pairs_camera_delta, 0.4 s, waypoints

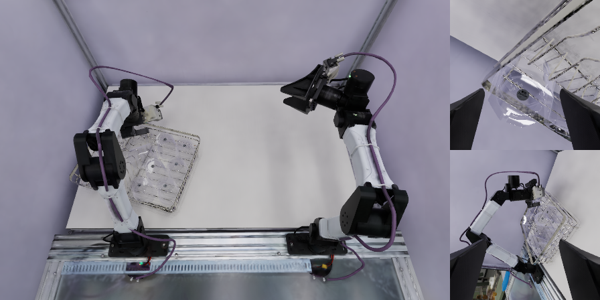R 185 -167 782, -84 -42 34, 29 19 94, 90. L -402 -99 1035, -26 19 95, 29 95 -11, 89. Camera 960, -1 -51 -86

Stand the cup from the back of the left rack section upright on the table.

R: position x=+0 y=+0 z=+0 | L: position x=-2 y=+1 z=+10 rotation rx=-0.9 ry=-0.1 rz=-0.3 grip=+1
